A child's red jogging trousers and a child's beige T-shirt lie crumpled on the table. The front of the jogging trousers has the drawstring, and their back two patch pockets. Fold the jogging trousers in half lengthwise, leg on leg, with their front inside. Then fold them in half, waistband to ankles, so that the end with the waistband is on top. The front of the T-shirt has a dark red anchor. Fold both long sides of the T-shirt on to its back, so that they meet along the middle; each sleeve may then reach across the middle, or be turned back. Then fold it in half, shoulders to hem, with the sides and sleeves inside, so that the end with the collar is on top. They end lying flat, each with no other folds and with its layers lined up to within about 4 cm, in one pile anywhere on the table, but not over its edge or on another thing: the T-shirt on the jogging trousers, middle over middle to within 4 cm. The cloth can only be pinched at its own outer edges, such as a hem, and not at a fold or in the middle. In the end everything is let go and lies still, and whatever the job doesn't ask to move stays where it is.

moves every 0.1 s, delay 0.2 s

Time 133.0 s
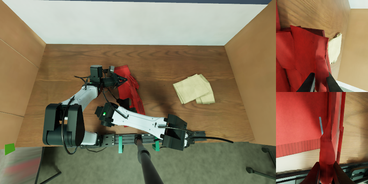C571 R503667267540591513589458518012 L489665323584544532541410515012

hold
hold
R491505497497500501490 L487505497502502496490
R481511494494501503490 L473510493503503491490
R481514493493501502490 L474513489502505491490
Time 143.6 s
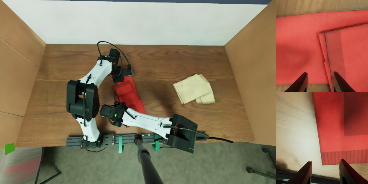C571 R487682263497600499598503521031 L480683332523597508520503402028

R499521499500496500500 L494515491499493500500
R501527498499494498500 L491521485497490500500
R502528497499493497500 L489525481494489500500
R503529497499493496500 L490523483494490501500
R505526496498495495500 L491517487495492501500
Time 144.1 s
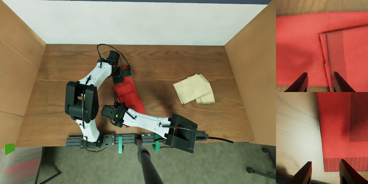C571 R485686263494600500597506524031 L480685331523597511524506403028

R506525496498496494500 L491514489496493501500
R504523496498496495500 L491513490497493501500
R504524496498496495500 L490514489497493501500
R505524496498496495500 L489514489496493501500
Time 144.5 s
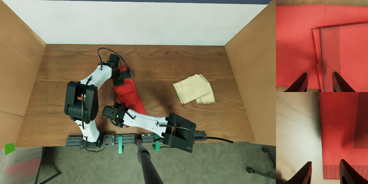C571 R485690263493600500596507528031 L479689329523597511530504405028

R505524496498496495500 L489514489496493501500
R504524496498496495500 L489514490496493501500
R505522496498497495500 L489513490496493501500
R505519496498497495500 L490511491497495501500
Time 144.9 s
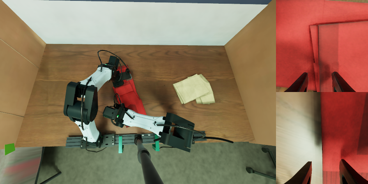C571 R485693263493600500595507530031 L479691327523597512533503406028

R505516496499498495500 L490509492497496501500
R504515496499498495500 L491508493497496502500
R504515496499498495500 L491508493497496502500
R505515497499499495500 L492508493497497501500
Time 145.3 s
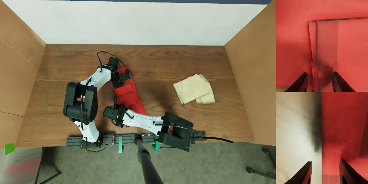C571 R485694263493600499595506531031 L478692327523597512535503406028

R504512498499499496500 L492508493497497501500
R502506499 L493506495497497501500
R501504499 L496504497
R501504500 L498503498
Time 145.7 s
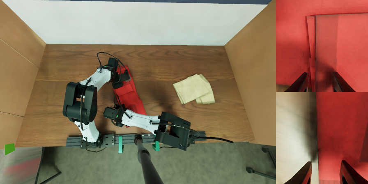C571 R486697263496600498595504532031 L477693326522597511537502407028

R501503499 L499503498
R501503499 L499502498
R501503500 L499502498
R501503500 L499502498
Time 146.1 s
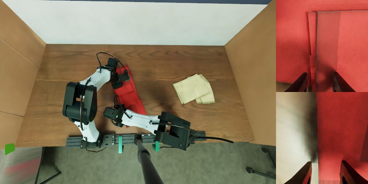C571 R486697263497600498595504532031 L476693325522597510538501408028

R501503500 L500502498
R501503500
R501503500
R501503500
R501503500
R501503499500500499468 L500501500500501500473
R501503499500500499468 L500501500500501500473
R501504498499500499488 L500501500500501500490
R501503497499500499488 L500501500500500500490
R501503497499500499488 L500501500500500500490
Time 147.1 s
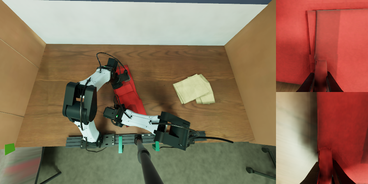C571 R486697263497600499595503532012 L476693325522597510539501408012

R501503498
R501502498
R501502498
R501502498
R501503498
R501503498
R501502498
R501503498
R501502498
R501502498
R501502498
R501503498
R501503498
R501502498 L502479504
R501502498 L504458507501500501490
R501502498 L508442526506501501490
R501502498 L512433546513502501490
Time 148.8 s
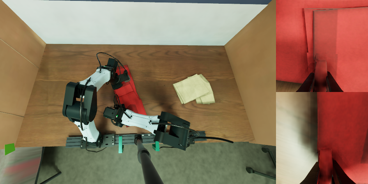C571 R486697263497600499595503532012 L475692323521598506539498408012

R501503498 L510444554515503501490
R501502498 L505463551513504502490
R501502498 L502484543508504503490
R501502498 L498501539505505504490
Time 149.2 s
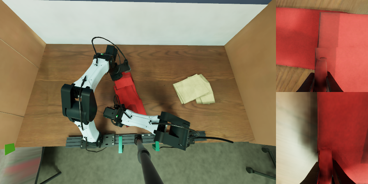C571 R486697263497600499595503532012 L477674336520597516538507408012

R501502498 L493507542505505503490
R501502498 L490508542505505503490
R501502498 L487515538504505502490
R501502498 L488520534504505502490
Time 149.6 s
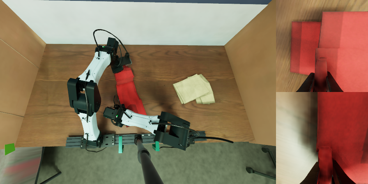C571 R486697263497600499595503532012 L477675349518596520535513407012

R501502498 L490522530503505501490
R501503498 L494515523503504501490
R501503498 L497513519502503500490
R501502498 L499510517502502499490
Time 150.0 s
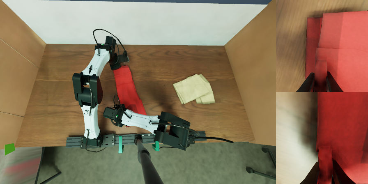C571 R486697263497600499595503532012 L472683358517596521532515406012

R501502498 L499511516
R501502498 L499512513
R501502498 L500510512
R501503498 L501507512
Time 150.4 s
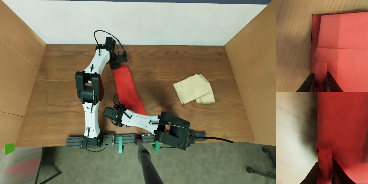C571 R486697263497600499595503532012 L471688361517596520531515406012

R501502498 L501505511501502498490
R501502498 L501505511
R501502498 L501505510
R501502498 L502505508
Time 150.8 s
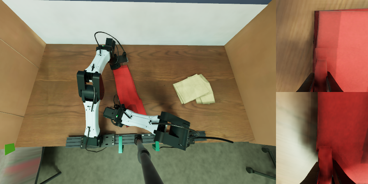C571 R486697263497600499595503532012 L470691363517596521531515406012

R501502498 L503502507
R501502498 L503500506
R501502498 L503498505
R501502498 L503498505
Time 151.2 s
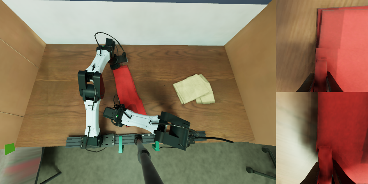C571 R486697263497600499595503532012 L469693364517597520530514406012

R501502498 L503498505
R501503498 L503498505
R501502498 L503499503
R501502498 L502500501
R501502498
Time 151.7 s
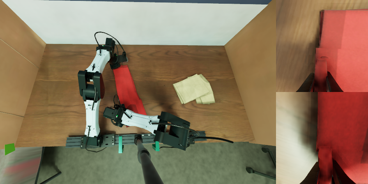C571 R486697263497600499595503532012 L470693365518596521530515406012

R501502498
R501502498
R501502498
R501502498
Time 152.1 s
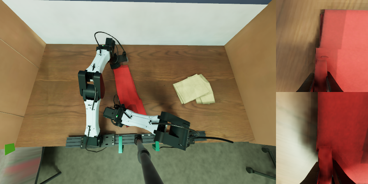C571 R486697263497600499595503532012 L470693365519596521530515406012

R501502498 L500500500500500500514
R501502498 L500500500500500500514
R501502498 L500500500500500500511
R501503498
R501502498
R501502498
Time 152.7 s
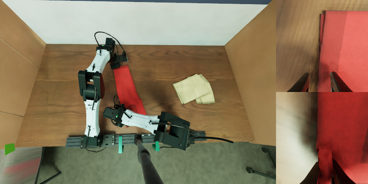C571 R486697263497600499595503532012 L470693365519596521530515406024

R501502498
R501502498
R501502498
R501502498
R501502498
R501502498
R501502498
R501502498
R501502498
R501502498
R501502498
R501502498
R501502498
R501502498 L500503500498500500500
R501502498 L500506500497500499500
R501502498 L500509500497500499500
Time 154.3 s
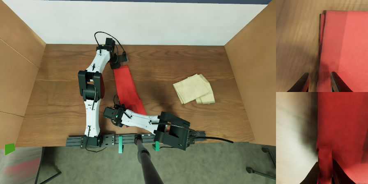C571 R486697263497600499595503532012 L470693365519596521530514406024

R501502498 L499510500497500499500
R501502498 L499507500497500499500
R501502498 L500503501
R501502498
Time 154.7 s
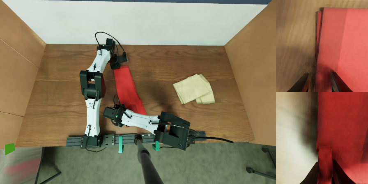C571 R486697263497600499595503532012 L470696365519597516530510405024

R501502498
R501503498
R501502498
R501502498
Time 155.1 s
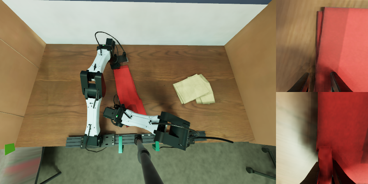C571 R486697263497600499595503532012 L470696365520597516530509405024

R501502498
R501502498
R501502498
R501503498
R501502498
R501502498
R501502498
R501502498 L500500500500500500476
R501502498 L499500500500500500476
R501502498 L500501500500500500489
R501502498 L500500500500500500489
R501503498 L500500500500500500489
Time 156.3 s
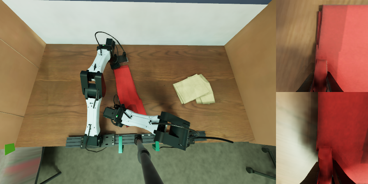C571 R486697263497600499595503532012 L470696365520597516530509405012

R501502498
R501502498
R501502498
R501502498
R501502498
R501502498
R501502498
R501502498
R501502498
R501502498
R501502498
R501502498
R501502498
R506498504499495499490 L485497500500494500490
R511494510499489499490 L470494500500489500490
R513491512499486500490 L462493499500486500490
R518491519500484500490 L456492496500482501490
R523491522501481500490 L454492494500479501490
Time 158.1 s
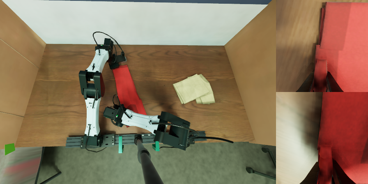C571 R486697263497600498592504538012 L466696366520596517534509406012

R520491517500482500490 L463492493499482502490
R520491517500480501490 L463492490499481502490
R520491518500479502490 L462492487500480502490
R518491515500482502490 L466492487500482503490
